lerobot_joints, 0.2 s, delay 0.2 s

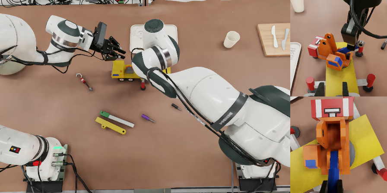R joints -76 -44 118 -104 42 121 53, 400 -25 137, 5 -2 -100, -45 -89 -1, 16. L joints -17 12 -9 -129 -77 130 128, 457 130 192, -9 -81 -58, -100 10 2, 28. Camera -86 10 1033, 35 1 -94, -1 -100 -1
{"right_j1.pos": -75.6, "right_j2.pos": -43.9, "right_j3.pos": 118.1, "right_j4.pos": -103.8, "right_j5.pos": 42.1, "right_j6.pos": 121.4, "right_j7.pos": 53.5, "right_grip.pos": 18, "left_j1.pos": -17.4, "left_j2.pos": 11.7, "left_j3.pos": -9.1, "left_j4.pos": -128.8, "left_j5.pos": -76.9, "left_j6.pos": 130.2, "left_j7.pos": 128.3, "left_grip.pos": 31}

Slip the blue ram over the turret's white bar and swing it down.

{"right_j1.pos": -63.3, "right_j2.pos": -52.7, "right_j3.pos": 112.4, "right_j4.pos": -108.0, "right_j5.pos": 37.9, "right_j6.pos": 129.3, "right_j7.pos": 63.3, "right_grip.pos": 0, "left_j1.pos": -17.4, "left_j2.pos": 11.7, "left_j3.pos": -9.1, "left_j4.pos": -128.8, "left_j5.pos": -76.9, "left_j6.pos": 130.2, "left_j7.pos": 128.3, "left_grip.pos": 31}
